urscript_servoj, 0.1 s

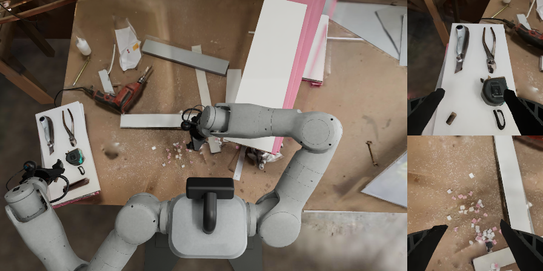R joints -144 68 144 -115 103 34 10, 321 82 222, 4 42 -91, 100 -9 0, 71. L joints -24 56 8 -112 -53 59 -26, 190 622 233, 61 24 -75, 36 -93 0, 81. Camera -20 15 1306, 31 0 -95, 3 -100 0
servoj([-2.5174, 1.1916, 2.5172, -2.0134, 1.8007, 0.6020, 0.1718]) # right
rq_move(33) # right
servoj([-0.4185, 0.9831, 0.1475, -1.9546, -0.9332, 1.0271, -0.4614]) # left
rq_move(5) # left

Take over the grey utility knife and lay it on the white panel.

rq_move(32) # right
servoj([-0.2945, 1.1448, 0.0614, -2.0747, -1.0003, 0.9709, -0.4989]) # left
rq_move(0) # left
